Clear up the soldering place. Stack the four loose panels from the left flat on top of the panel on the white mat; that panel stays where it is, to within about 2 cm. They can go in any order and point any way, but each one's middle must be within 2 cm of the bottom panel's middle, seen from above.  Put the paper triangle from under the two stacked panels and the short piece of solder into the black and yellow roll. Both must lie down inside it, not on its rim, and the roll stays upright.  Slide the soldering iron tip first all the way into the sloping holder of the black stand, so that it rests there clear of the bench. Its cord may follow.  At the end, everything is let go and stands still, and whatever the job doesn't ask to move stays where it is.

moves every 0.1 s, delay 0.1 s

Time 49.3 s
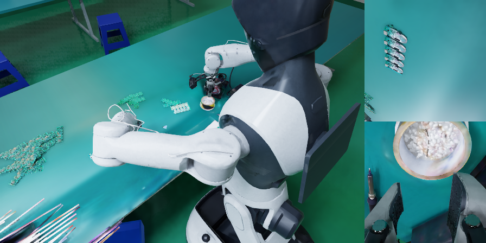C549 R544725497500600500501500600040e615638474 L417733413465590526569543442119e454625338

L464503490503499502500
L478503492
L482504492
L481503495501500501500
L479503493502500501500
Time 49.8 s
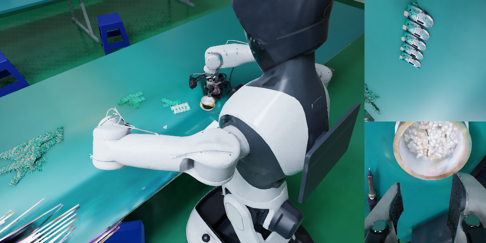C549 R544725497500600500501500600040e615638474 L403733411463588529568547444119e454627337

L484504494
L487503494500499501500
L490502495
L493503497e500507497
L494503497501500500500e500506497
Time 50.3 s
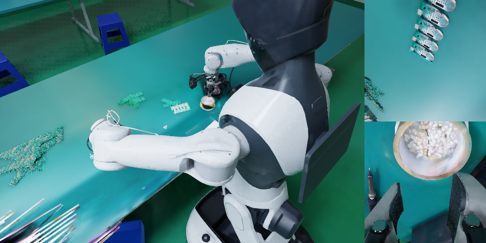C549 R544725497500600500501500600040e615638474 L397734409462587530567549445119e454628337

L495503497
L495502496
L494502497
L495503497
L497503497
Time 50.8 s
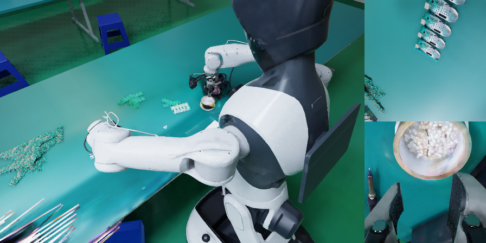C549 R544725497500600500501500600040e615638474 L394734409462587532568550446119e454630337

L500503498
L502502499
L502502498
L501502498
L500502498
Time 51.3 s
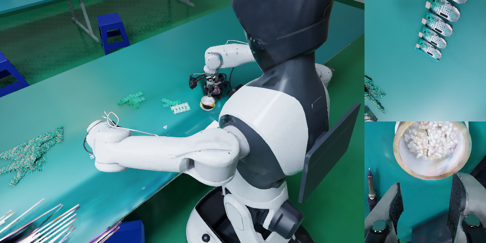C549 R544725497500600500501500600040e615638474 L394734409462587532568549446119e454630337

L500502498
hold
hold
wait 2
L489498510504500505500
L477496520508500510500
